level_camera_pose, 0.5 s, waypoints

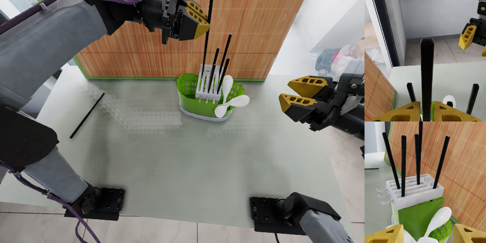R 236 273 195, -74 12 66, 65 -12 75, 34. L 44 203 330, 98 18 -12, -13 6 -99, 6. Camera 551, -3 91 41, 100 3 0
R559568299426512566565488575034 L511551332598518488487506401006

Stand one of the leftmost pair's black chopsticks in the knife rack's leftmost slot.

L513548337598514488486515402000
